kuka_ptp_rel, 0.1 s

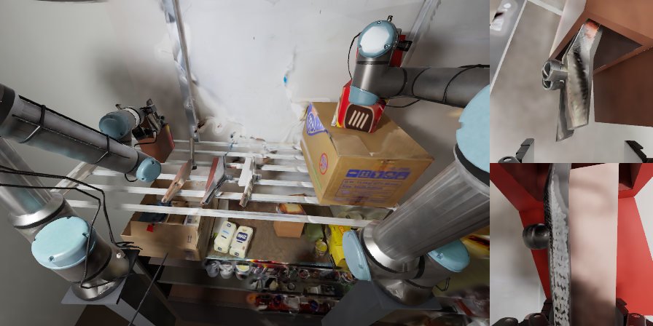R joints 92 -99 113 -182 -127 10, 545 -470 541, 81 -57 -17, 58 81 4, 59. L joints 57 -87 142 -211 -48 -29, 564 473 282, 93 21 -30, -28 94 -22, 87. Camera -253 2 679, 76 2 -65, 2 -100 -1

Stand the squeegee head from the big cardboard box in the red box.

R: PTP_REL {A1 -0.09, A2 0.03, A3 0.12, A4 -0.16, A5 0.09, A6 -0.02}
R: GRIP(18.7)
L: GRIP(87.4)
